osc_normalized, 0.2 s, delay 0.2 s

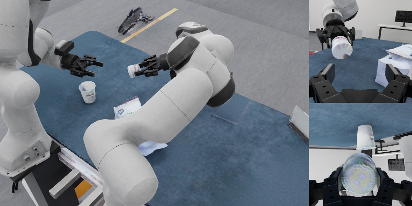R 504 125 151, -63 72 -30, -76 -64 6, 47. L 385 263 159, 35 -93 -8, -93 -36 7, 75. Camera -296 -593 963, 57 45 -69, 62 -79 0

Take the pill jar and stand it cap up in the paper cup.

[-0.033, -0.012, 0.033, 0.073, 0.103, -0.051, 0.83, 0.088, -0.157, 0.007, -0.055, 0.002, 0.114, -0.76]
